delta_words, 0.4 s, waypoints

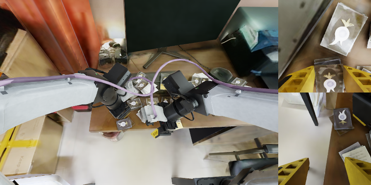R 65 497 156, -59 79 -16, -24 2 97, 58. L -59 527 237, 19 97 16, 67 -1 -74, 44. Camera 545, 3 86 51, 100 -4 0

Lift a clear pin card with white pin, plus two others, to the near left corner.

R tipaway 0 close 1 L left 16 up 23 near 3 tipaway 0 close 9
